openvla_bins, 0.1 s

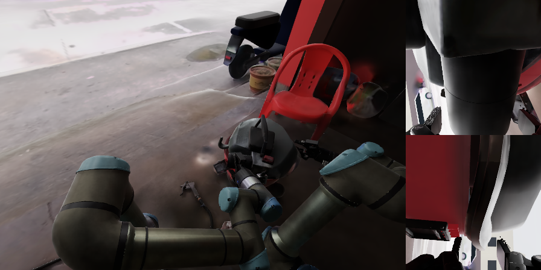R 503 51 952, -84 -41 36, 1 -68 -74, 44. L 137 128 828, -25 -37 90, -5 93 37, 88. Camera 989, 1 -69 -72

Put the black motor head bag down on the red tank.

140 130 127 128 128 128 128 130 131 121 128 128 128 254
